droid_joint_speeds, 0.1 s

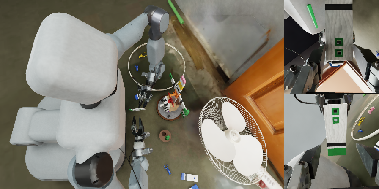R joints 144 -53 103 75 85 25 -53, 132 81 207, -7 100 3, 63 6 -78, 57. L joints -20 -43 133 -88 87 19 -58, 163 144 239, -37 -85 -37, 62 7 -78, 42. Camera 159 -190 1290, 1 38 -93, 100 -3 0

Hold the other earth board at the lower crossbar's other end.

[0.01, 0.00, -0.01, 0.00, 0.00, 0.00, 0.01, 0.42, 0.00, 0.00, 0.00, 0.00, 0.00, 0.00, 0.00, 1.00]
